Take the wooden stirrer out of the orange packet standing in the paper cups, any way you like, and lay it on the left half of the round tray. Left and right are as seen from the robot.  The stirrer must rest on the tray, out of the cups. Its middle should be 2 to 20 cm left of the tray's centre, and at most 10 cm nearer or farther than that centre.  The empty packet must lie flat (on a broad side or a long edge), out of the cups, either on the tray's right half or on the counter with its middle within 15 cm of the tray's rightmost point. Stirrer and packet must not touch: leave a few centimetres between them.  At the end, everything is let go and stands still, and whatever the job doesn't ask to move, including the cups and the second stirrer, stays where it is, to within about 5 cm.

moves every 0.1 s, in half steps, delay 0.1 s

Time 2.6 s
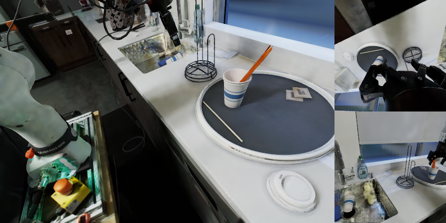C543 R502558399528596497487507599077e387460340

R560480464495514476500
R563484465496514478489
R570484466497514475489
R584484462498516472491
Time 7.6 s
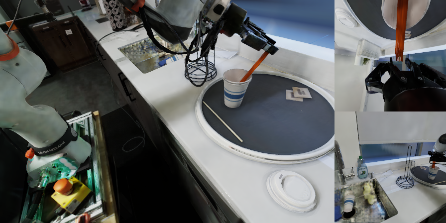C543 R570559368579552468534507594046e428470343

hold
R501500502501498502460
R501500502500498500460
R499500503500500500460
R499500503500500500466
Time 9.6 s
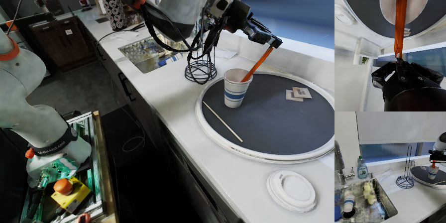C543 R573555369580552469533506594004e428470343

R557384484
R558376483
R560374482
R563376483
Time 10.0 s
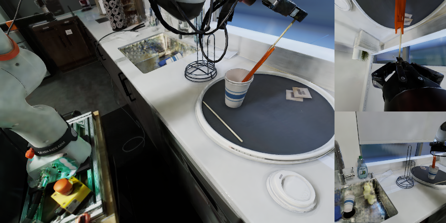C543 R582538367580551469533505594004e429470342

R563378483
R567384483
R570388484499502507496
R555430489499502507496
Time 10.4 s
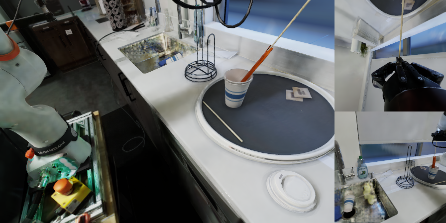C543 R590517364581550469532505594004e430471341

R537468498500500509496
R521500501500500509496
R510512502502502508496
R504510500502502508496
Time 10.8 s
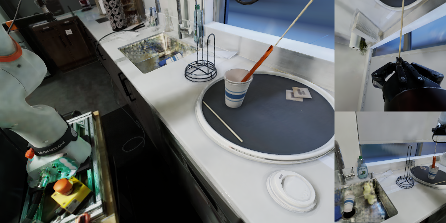C543 R595510363581550469532506595004e433473341

R502506499502502508496
R500504500501502506496
hold
hold
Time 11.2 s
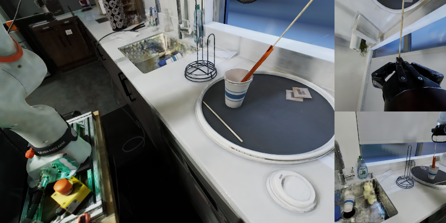C543 R596510364580552469533506594004e434473341

hold
hold
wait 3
R493502519499494507496
R487506537501490515496
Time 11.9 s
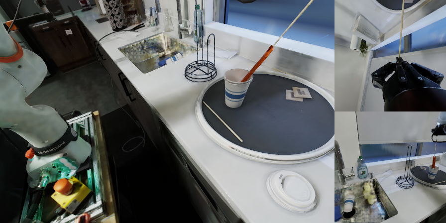C543 R596511364579553469533506594004e435474341

R478518560500484522496
R473528573499480530496
R476530565497482526496
R476542561499480525496
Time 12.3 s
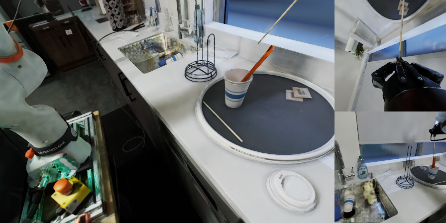C543 R592514372574562475524510597004e435474342

R477552558500480527496
R475556554500482527496
R476564552500482527496
R475568550499482525496
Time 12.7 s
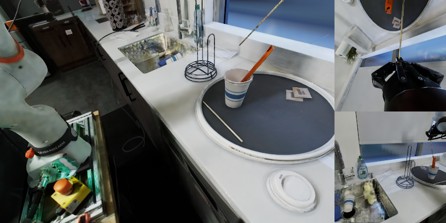C543 R587522382567573483512512598004e436475343

R477572549499482525496
R484552532498488519496
R485554529498488519496
R485560529499486521496
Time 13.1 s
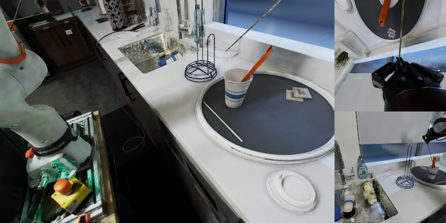C543 R583532390558581488502513599004e439477344

R482572536500484522496
R489554528499490516496
R490558525499490516496
R490564525500488518496
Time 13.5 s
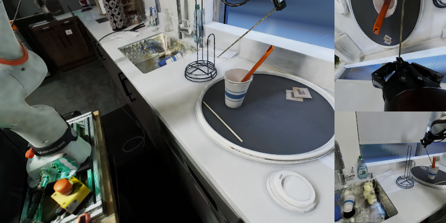C543 R580542394550586492493513599004e442479344

R488576530500486522496
R493558523499490516496
R496562524499490516496
R494568525498488519496
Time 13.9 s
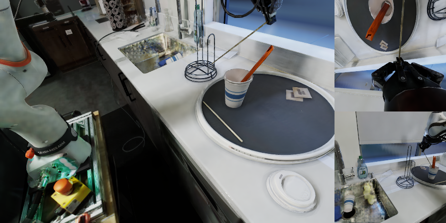C543 R578553398541591495485512598004e446483344

R492580529499486521496
R498560523499490516496
R500564522499490516496
R501570520498488519496
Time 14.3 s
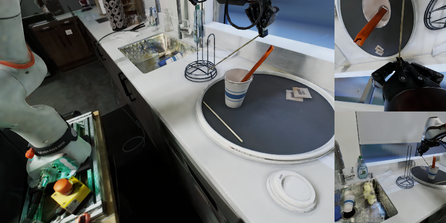C543 R575564402532595498477510597004e450488345

R498580523497486521496
R502562519499490516496
R505566520500488518496
R506572517499486521496
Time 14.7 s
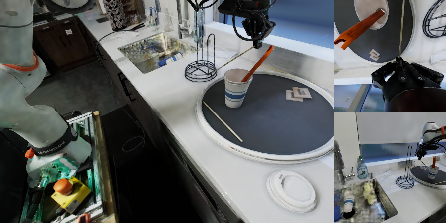C543 R574575404522598500469507595004e456494347

R505582520498484523496
R510592520498484523496
R512596521498484523496
R516588519499488521496
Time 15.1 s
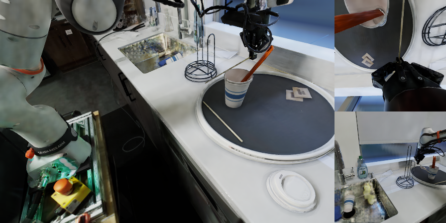C543 R572587406509600501459503591004e461504349

R519578515499494512496
R520564510
R519550507
R514538502494502496496
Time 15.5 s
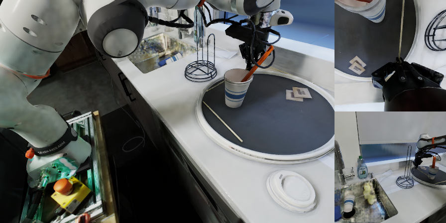C543 R572600408500600503454497589004e466517353

R516526501493502495496
R516520501493502495496
R516518501492502493496
R517518498494502492496
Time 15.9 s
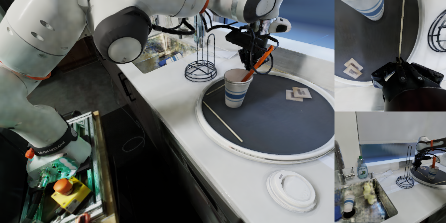C543 R572605408498600503454496589004e467520354

R517518498494502492496
R517518498494502492496
R516516497494502492496
R517510498494502492496
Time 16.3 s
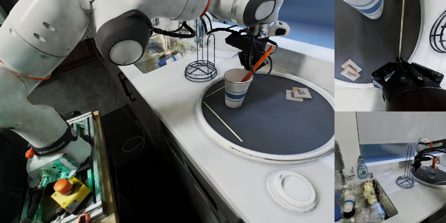C543 R572607408498600503454496589004e467522354

R517506498494502492496
R517502498494502492496
R517500498494502492496
R517500498494502492496
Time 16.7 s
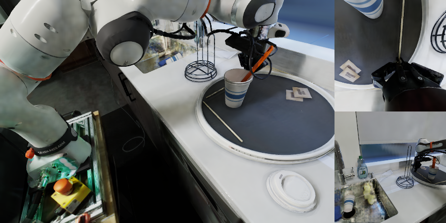C543 R572608408498600503454496589004e467522354

R513500500495502494496
R509500500496502495496
R504500500
hold
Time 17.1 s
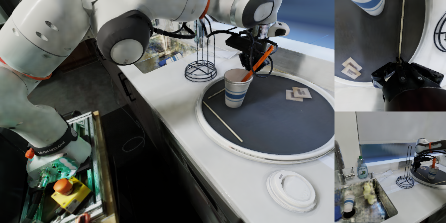C543 R574608409501600501454500589004e467522355

hold
hold
hold
hold
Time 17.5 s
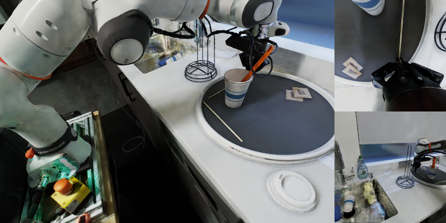C543 R574608408502600501455500589004e467523356

hold
hold
R499500498500500500522
R499500498500500500522
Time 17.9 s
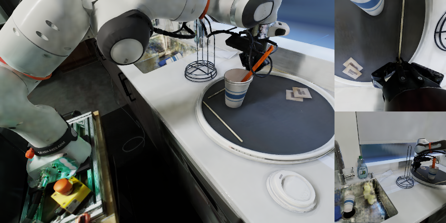C543 R574608408502600501455500589005e467523356

R499500498500500500520
R499500498500500500512
hold
hold
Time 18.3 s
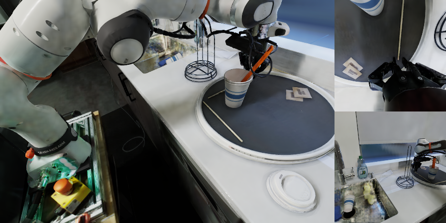C543 R574608408502600501455500590026e467523356

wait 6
R498476501
R500450500
R501406497
R503368492
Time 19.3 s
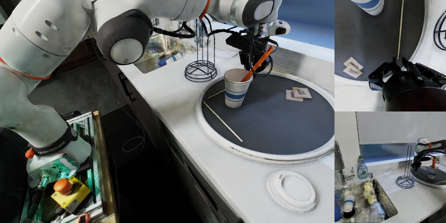C543 R575606409502600501456500590026e467521355

R495342485498508487500
R489334481498516477500e446352462
R471342472498524468500e418316446
R450354455496528464500
